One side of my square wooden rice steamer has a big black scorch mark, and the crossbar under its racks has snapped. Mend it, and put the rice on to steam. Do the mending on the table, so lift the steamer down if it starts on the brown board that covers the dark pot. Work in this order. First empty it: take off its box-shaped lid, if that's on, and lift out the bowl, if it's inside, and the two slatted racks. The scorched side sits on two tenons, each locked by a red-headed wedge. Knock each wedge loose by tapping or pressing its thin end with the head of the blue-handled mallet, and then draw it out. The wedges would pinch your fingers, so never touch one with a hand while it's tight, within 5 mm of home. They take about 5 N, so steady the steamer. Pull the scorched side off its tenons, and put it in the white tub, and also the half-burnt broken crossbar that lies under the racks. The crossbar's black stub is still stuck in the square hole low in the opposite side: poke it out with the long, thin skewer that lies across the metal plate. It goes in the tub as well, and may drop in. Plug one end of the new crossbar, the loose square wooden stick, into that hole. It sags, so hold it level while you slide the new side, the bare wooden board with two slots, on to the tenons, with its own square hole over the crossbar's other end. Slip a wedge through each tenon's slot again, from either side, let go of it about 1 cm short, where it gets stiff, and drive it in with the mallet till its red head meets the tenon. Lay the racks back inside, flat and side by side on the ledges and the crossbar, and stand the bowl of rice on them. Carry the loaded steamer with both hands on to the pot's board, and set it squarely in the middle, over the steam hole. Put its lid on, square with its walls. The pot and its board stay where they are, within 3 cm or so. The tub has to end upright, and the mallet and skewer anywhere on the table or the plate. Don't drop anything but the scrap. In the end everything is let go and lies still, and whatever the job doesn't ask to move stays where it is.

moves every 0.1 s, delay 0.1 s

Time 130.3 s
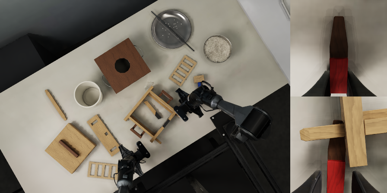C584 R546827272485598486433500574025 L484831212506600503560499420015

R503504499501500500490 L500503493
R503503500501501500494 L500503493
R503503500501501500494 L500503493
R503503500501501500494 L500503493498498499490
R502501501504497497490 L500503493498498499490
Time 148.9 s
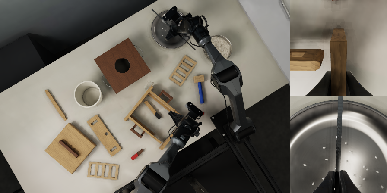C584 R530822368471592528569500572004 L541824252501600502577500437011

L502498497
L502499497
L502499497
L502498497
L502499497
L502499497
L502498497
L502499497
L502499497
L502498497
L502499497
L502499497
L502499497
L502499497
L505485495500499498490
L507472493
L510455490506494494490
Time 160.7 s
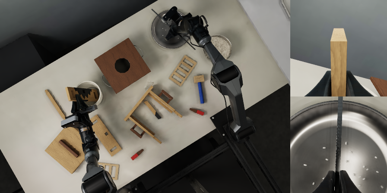C584 R530822368471592528569500572004 L424795282469506595585457530012

L498500500
L498500500
L498500499
L498500499500499501540
L498500499500499501540
L498500499500499501531
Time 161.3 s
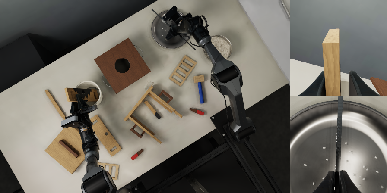C584 R530822368471592528569500572004 L424795282469506595585457531031

L498500499500499501511
L498500499
L498501499
L498501499
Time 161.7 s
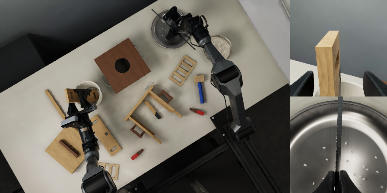C584 R530822368471592528569500572004 L423795282468505595585457531051

L498501499
L503497486
L507493472
L509490468
L518487473496500501500
L529487478491500500500
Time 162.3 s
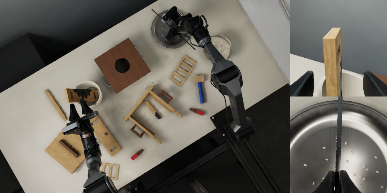C584 R530822368471592528569500572004 L426794274467507594584457533051

L530491483490500499500
L534499489485501497485
L537505492482501494485
L530507495484501495492
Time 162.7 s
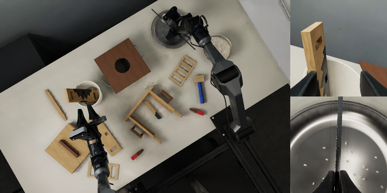C584 R530822368471592528569500572004 L436790269468518593584459536041

L530511498483502494500
L531514502481503493500
L536514507479506492500
L537515510479507491500
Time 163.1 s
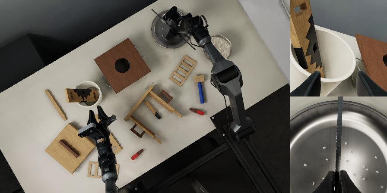C584 R530822368471592528569500572004 L447794268473539588582461542037

L538517508480508490500
L540519506480508490500
L540522504479508489500
L540525503478507489500
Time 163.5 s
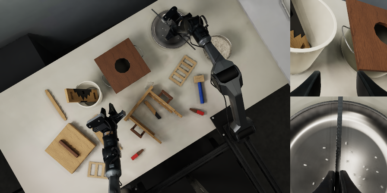C584 R530822368471592528569500572004 L459799270485559579581462544037

L540523502478506490500
L540520502477505490500
L541514501477505492500
L543510499476505493500
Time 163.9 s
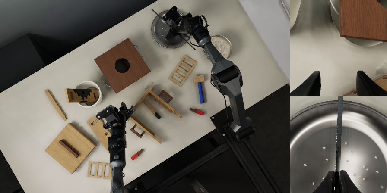C584 R530822368471592528569500572004 L472806271498578563579463548037

L544507495476503495500
L544505492476502496500
L531504493482501498500
L530507494483499500500
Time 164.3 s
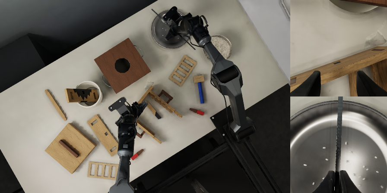C584 R530822368471592528569500572004 L487807271506591542578469554037

L530509495483499501500
L529509496484498501500
L524510496486498501500
L519510497489498502500
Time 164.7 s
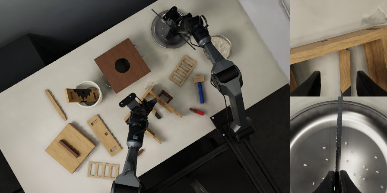C584 R530822368471592528569500572004 L497810270507596526577478560037

L515510498490499502500
L513508498492500502500
L510506498493500502500
L508505498495500502500
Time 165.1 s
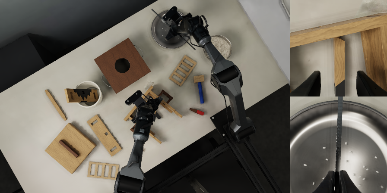C584 R530822368471592528569500572004 L503813270506598517576485563037

L507504498495500502500
L507504498495500502500
L507504498495500502500
L505503498496500502500
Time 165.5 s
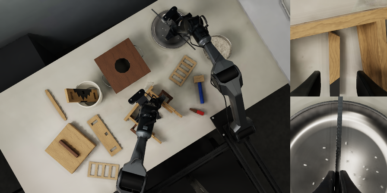C584 R530822368471592528569500572004 L506815270506599513576487564037

L503502498497500502500
hold
hold
L499499499
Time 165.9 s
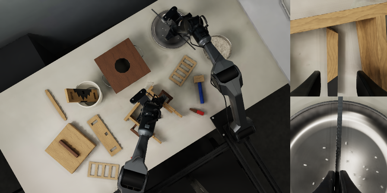C584 R530822368471592528569500572004 L507816270505599511575489565037

L499499499
hold
hold
hold
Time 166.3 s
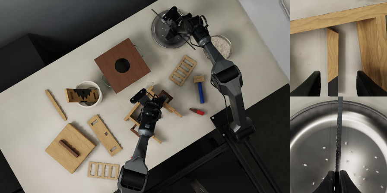C584 R530822368471592528569500572004 L507815270505599511576489564037

hold
hold
hold
hold
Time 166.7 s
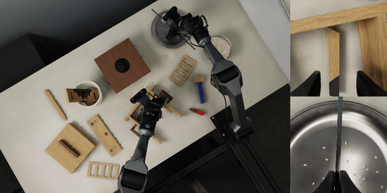C584 R530822368471592528569500572004 L507815270504599510576490564037

L500514499497500501500
L500527499494500502500
L500538498492500502500
L500540498492500502500
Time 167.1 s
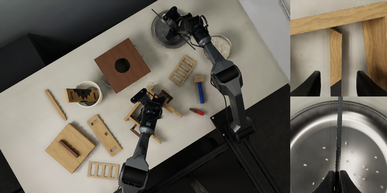C584 R530822368471592528569500572004 L507821270502600506576494565037

L500531499495500501500
L501522501
L501513503
L502510503
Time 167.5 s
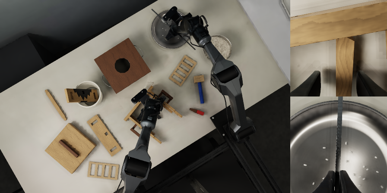C584 R530822368471592528569500572004 L506831268500600498576501565037

L501507501501501499493
L501507500501501500493
L500505499500500500475
L500505498500500500478
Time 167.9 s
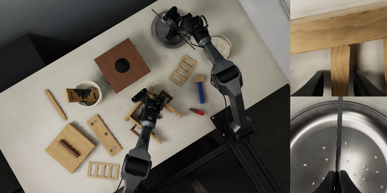C584 R530822368471592528569500572004 L506832269500600500576500565025

L500504498500500500490
L500504498500500500494
L500504498500500500494
L500504498500500500494
L500500498
L500496498
L500488498
L500480498501500499490
L500468500504500498490
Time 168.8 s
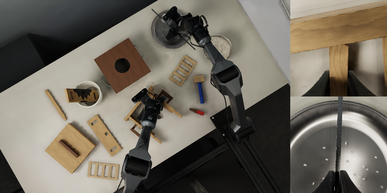C584 R530822368471592528569500572004 L507832269500600500576500565015

L500459500506500498490
L499469500504500498490
L499482498
L499492498
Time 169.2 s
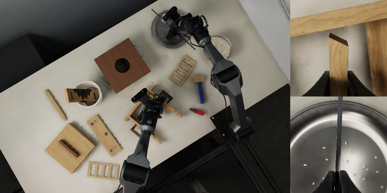C584 R530822368471592528569500572004 L507823270502600505576495564015

L499494499
L499494499
L499494499
L499494499
L499494499
L499494499
L499494499
L499495500
L499496500
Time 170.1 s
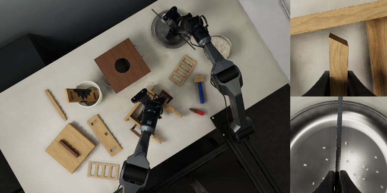C584 R530822368471592528569500572004 L507822269502600505576495564015

L500498500
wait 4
R499498485500501500497 L500494498504503497490
R498495470501501499497 L500490496507505494490
R497494461 L500488494509506492490
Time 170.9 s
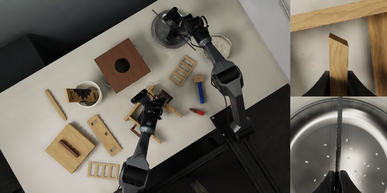C584 R530821366472592528570500572004 L507820268503600505578494563015

R496496471502501499497 L501492499508504493490
R498497471 L499492499509504493490
R502498468 L497490498511504493490
R503498461501502499497 L495488497512504492490
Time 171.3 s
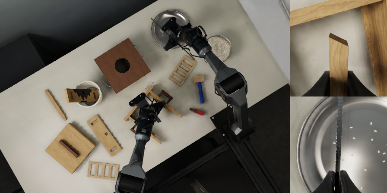C584 R529818354473592529570499571004 L506817266512598514580483557015

R501499472 L496491500510503494490
R501499471 L493490501511503495490
R502498467502501500497 L489489502512503496490
R503498461 L485486502514503495490
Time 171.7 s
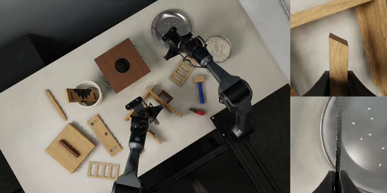C584 R530817343474592530571497571004 L504813264519595523581471551015

R502499472 L489490503511502496490
R502499471 L485489505512502497490
R503498466502501500497 L480488506513501498490
R504498460 L475486507515502499490
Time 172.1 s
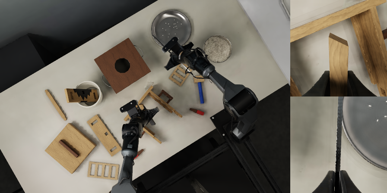C584 R530815331474591531571496570004 L500809264525591534581461544015

R502499471 L480489507512501499490
R503500471 L478489509512501501490
R505499467 L474488510513500502490
R506499460501500501497 L470485512515500503490
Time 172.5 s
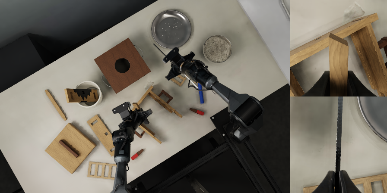C584 R531813320475591532572495570004 L493805266527585545581455537015

R504500470 L476489510512500502490
R505500471 L476489510512499503490
R506500467 L473490510512499505490
R508500460500500501497 L468488511514498507490
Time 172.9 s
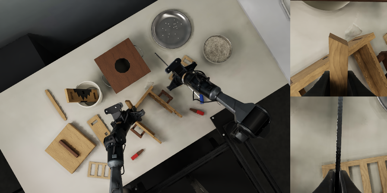C584 R533811309474591533571495570004 L485801268525579556583452530015

R505501470 L475491509511498505490
R505501470 L475491509509497507490
R505500466500499501497 L473490509509496509490
R507499459500498501497 L469489510510496511490
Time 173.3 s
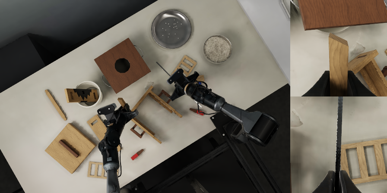C584 R534810298473590533571496570004 L477798271520573565586455524015

R506501470 L475492508507496508490
R505502470499499500497 L475488510506496509490
R505503465498498499497 L472483512506496510490
R506503458497498499497 L467476516508495513490
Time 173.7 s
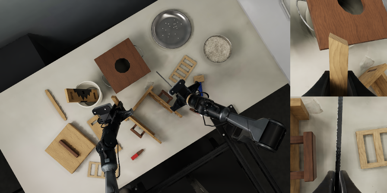C584 R534808286469589533569497572004 L470795274512570571589461523015

R506504469 L472480514507496510490
R504507470498499498497 L473478514507495510490
R501510466498498498497 L471475515507495511490
R499512459498497498497 L466470518507495514490
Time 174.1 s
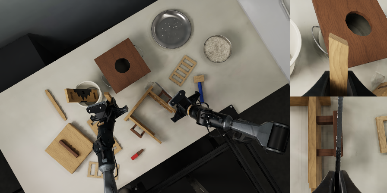C584 R534808275467590530567500574004 L462789277503566575592469523015

R501510471498498498497 L473477514506496511490
R500513473499499497497 L475482513506495510490
R497518471499499496497 L475485514507495510490
R495522465498499496497 L473483516509494511490
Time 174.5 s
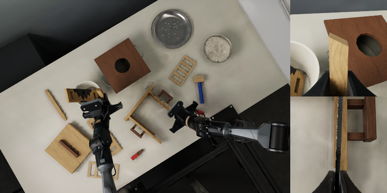C584 R532810263466590527565501576004 L454782281492561579595480525015

R498519476499499496497 L478486513507495509490
R496521477499499496497 L479491514508495509490
R493525475500499496497 L477495516509495510490
R490528469499498497497 L475497518511495512490
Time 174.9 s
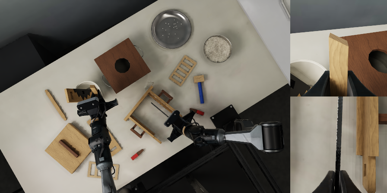C584 R530815254469591526564500577004 L448779285483554583595488528015

R491520478 L481499513508496509490
R490523491 L478508513510496510490
R489527501 L473515514511495512490
R492523502 L479514512510497509490
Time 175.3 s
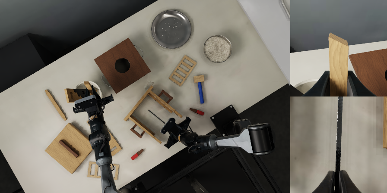C584 R527822247470592524562500578004 L441779289473543586595496532015

R491517507 L487518506506498506490
R490511510 L494519502504499502490
R489510512 L497520500503499502490
R493507508 L498515500
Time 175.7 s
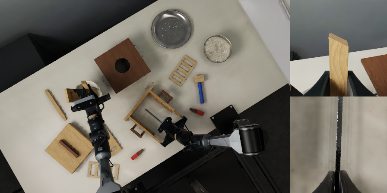C584 R524827249469592524563501578004 L437785290469536588594500534015

R497506505 L498512500
R500505503 L499511501
R500505503 L499512500
R500504503 L500512500
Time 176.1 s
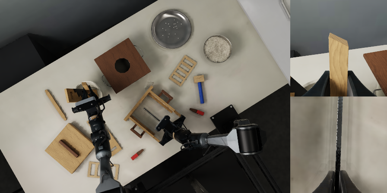C584 R522827250469592524563501577004 L437789290468535588594501534015

R500504503 L500512500
R501504503 L500511500
R501505503 L500511500
R501505503 L500508501
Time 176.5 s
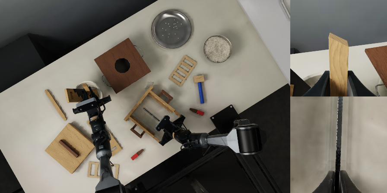C584 R522827250469592524563501578004 L437792289467535588594501535015

R501505503 L500506502
R501505503 L500503502
R501505503 L500503502
R501505503 L500503501
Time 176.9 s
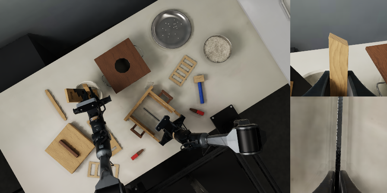C584 R522828250469592524563501578004 L437793289467535588594501535015

R501504502 L500502501
R501502501 L500502501
L500502502
L500502502
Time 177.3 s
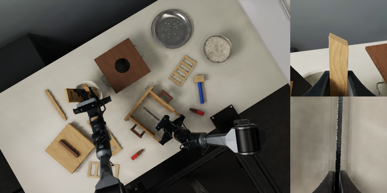C584 R522828250470592524563500578004 L437794289467535588594501535015

L500502502
L500502502
L500502502
hold
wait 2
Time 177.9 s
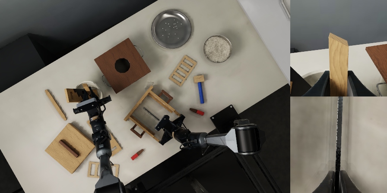C584 R522828250470592524563500578004 L437794289467534588594501535015

hold
hold
L500501499500500500521
L500501499500500500521
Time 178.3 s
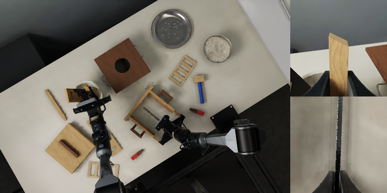C584 R522828250470592524563500578004 L437794289467534588594501535018

L500500500500500500515
hold
hold
hold
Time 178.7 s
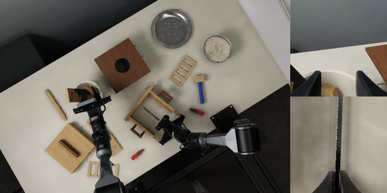C584 R522828250470592524563500578004 L437794289467534588594501535035

hold
L505488487
L511476474499501500500
L523478469495503501540
L531486471491506502540
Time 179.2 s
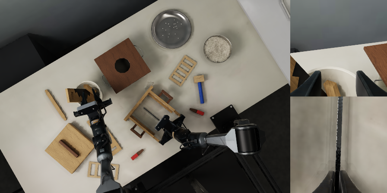C584 R522828250470592524563500578004 L439790285468534588594501534043

L533497475489506502539
L534504475486509502521
L535507474485511503508
L528507479488509502500
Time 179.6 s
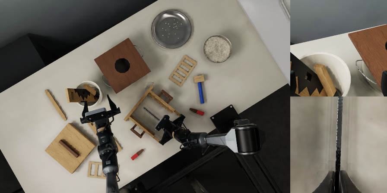C584 R522828250470592524563500578004 L449788277474544586596508525089

L527507478488511502500
L529507475487513501500
L531508471485517501500
L532509469484519502500
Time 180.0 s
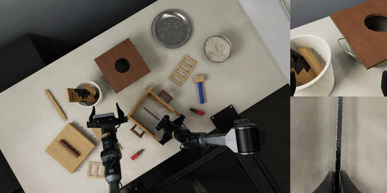C584 R522828250470592524563500578004 L458789269483555582599512512089

L533512468485521501500
L533514468487521499500
L532517468488521498500
L530518467489521497500
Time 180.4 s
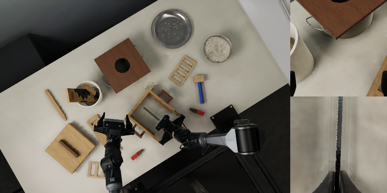C584 R522828250470592524563500578004 L468793259500567574598514487089

L529520467491522496500
L529520467492523496500
L527519469493522495500
L524516473495519495500
